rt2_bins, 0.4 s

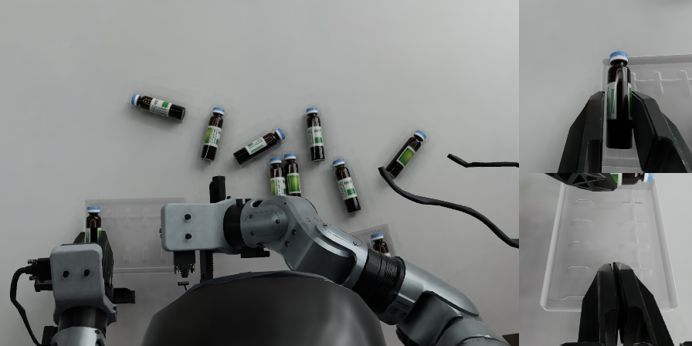R 179 118 21, 5 81 -58, 100 -5 2, 0. L 176 207 33, 83 4 -56, -5 -99 -14, 18. Camera 118 11 723, 18 -1 -98, -8 -100 0

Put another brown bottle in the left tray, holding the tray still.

0 128 128 128 128 128 128 255 128 128 127 128 128 130 151
